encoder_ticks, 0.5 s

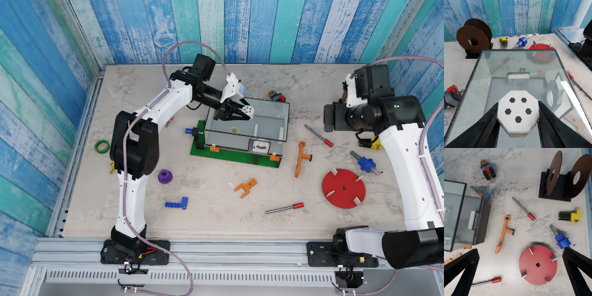R joints 7 73 85 -70 4 6, 298 -277 273, 53 -1 -85, 0 -100 1, 91. L joints -24 122 104 -44 64 59, 381 -24 193, -16 -91 -39, -99 17 2, 37. Camera -177 29 949, 49 2 -87, 2 -100 -2
2133,2879,3012,1253,2098,2117,91,1778,3436,3233,1544,2772,2718,37

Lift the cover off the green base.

2133,2879,3012,1253,2098,2117,91,1752,3434,3224,1601,2775,2679,0
